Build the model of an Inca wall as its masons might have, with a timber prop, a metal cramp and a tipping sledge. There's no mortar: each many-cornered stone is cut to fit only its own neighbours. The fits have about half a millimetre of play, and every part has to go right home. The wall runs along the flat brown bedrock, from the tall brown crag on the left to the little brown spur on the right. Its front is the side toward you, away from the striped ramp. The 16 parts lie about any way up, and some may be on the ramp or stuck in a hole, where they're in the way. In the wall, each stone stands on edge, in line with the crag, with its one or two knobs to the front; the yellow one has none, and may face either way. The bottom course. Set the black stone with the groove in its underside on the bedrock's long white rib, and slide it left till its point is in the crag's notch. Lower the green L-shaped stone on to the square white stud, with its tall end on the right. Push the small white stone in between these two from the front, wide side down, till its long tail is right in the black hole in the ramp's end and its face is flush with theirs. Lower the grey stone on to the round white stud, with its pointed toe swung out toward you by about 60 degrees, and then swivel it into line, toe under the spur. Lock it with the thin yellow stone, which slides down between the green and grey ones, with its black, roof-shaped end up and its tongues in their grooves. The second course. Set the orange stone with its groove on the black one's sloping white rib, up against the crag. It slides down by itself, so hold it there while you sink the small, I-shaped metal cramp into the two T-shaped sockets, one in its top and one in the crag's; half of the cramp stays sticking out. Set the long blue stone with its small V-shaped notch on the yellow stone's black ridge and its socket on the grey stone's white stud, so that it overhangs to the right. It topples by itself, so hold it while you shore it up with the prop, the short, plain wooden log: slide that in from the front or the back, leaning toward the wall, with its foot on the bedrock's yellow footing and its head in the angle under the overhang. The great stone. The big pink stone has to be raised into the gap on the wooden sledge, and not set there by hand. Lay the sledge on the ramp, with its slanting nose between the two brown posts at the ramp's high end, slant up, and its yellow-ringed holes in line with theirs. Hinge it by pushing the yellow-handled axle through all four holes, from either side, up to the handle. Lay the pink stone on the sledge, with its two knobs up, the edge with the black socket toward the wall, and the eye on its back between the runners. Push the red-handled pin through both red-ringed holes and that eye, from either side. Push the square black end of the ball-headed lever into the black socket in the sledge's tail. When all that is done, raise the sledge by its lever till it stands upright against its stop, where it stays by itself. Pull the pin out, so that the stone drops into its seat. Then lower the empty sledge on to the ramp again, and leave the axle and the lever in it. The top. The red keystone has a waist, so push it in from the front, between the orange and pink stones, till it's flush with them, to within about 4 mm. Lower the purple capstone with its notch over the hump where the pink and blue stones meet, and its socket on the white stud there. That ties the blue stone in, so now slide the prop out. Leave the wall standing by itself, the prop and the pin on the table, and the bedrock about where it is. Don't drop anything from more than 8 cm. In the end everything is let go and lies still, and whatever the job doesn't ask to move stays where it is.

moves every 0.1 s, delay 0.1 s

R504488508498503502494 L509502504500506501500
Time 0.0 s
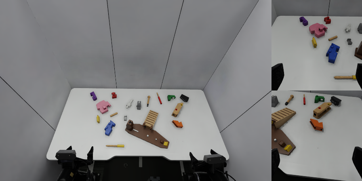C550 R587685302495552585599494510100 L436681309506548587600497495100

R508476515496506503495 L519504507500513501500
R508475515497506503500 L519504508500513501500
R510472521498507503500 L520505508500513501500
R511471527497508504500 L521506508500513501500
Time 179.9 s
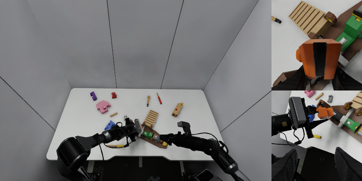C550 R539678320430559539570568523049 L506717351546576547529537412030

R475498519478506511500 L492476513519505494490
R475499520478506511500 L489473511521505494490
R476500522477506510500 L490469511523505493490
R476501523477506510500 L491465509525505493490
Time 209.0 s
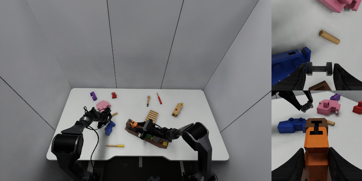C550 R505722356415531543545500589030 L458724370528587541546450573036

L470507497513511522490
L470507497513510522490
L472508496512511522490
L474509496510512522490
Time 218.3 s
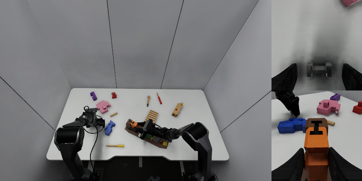C550 R505722356415531543545500589030 L433739366497597525599500511060

L500501498
hold
hold
hold
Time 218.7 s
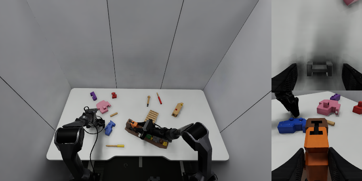C550 R505722356415531543545500589030 L433739365497597525599500511060

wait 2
L500500500500501500460
L500500500500500500460
L500500500500500500460
L500500500500500500466
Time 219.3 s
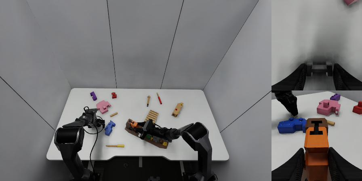C550 R505722356415531543545500589030 L433739365497597525599500512036

L500500500500501500466
L500500500500501500466
L500493501
L500487500
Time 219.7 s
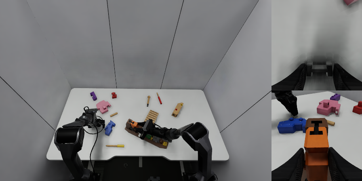C550 R505722356415531543545500589030 L433739365497597525599500511036

L500482500
L500477501
L500481504
L501486504
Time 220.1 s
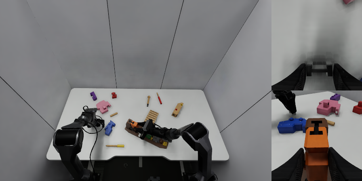C550 R505722356415531543545500589030 L433736364497597524599501510036

L501491504
L501492504
L501492504
L501493504
